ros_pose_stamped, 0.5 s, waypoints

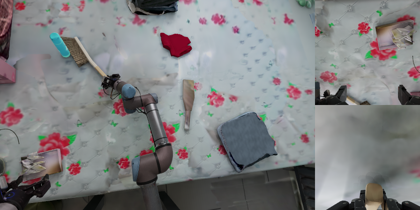R 957 173 27, 53 54 -66, -71 70 0, 28. L 369 372 426, 48 1 -88, -1 100 1, 88. Camera 458 -4 1242, 25 -14 -96, -2 -99 14
right_pose: {position: {x: 0.9569, y: 0.1730, z: 0.0266}, orientation: {x: -0.350, y: 0.840, z: 0.159, w: 0.382}}
right_gripper: {position: 0.0277}
left_pose: {position: {x: 0.3694, y: 0.3718, z: 0.4259}, orientation: {x: -0.004, y: 0.969, z: 0.004, w: 0.246}}
left_gripper: {position: 0.0876}

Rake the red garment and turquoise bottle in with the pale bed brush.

right_pose: {position: {x: 0.9382, y: 0.2089, z: 0.0286}, orientation: {x: -0.364, y: 0.834, z: 0.166, w: 0.379}}
right_gripper: {position: 0.0000}
